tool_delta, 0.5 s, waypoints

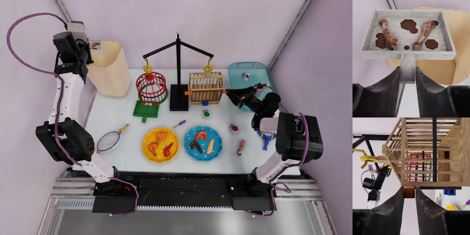R 233 644 525, -62 -2 78, 0 100 3, 14. L -422 493 635, -27 25 93, 95 23 21, 20. Camera 849, -2 86 51, 100 3 0

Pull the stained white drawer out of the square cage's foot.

R500500500500500500487 L515507514508508546480
